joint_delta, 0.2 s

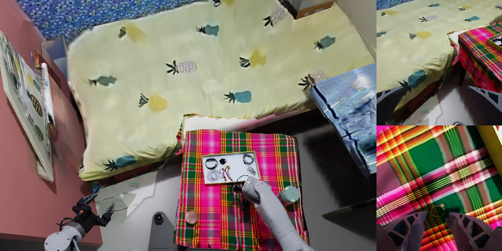R joints -83 -56 61 -100 -52 55 84, 320 -217 32, 0 -1 -100, 89 -45 1, 30. L joints 134 -72 -149 -120 -12 27 -68, 255 416 251, 75 -29 -59, -38 -93 -2, 79. Camera 74 46 1357, 44 3 -90, 4 -100 -1

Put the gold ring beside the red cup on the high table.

R497495502508502494491501
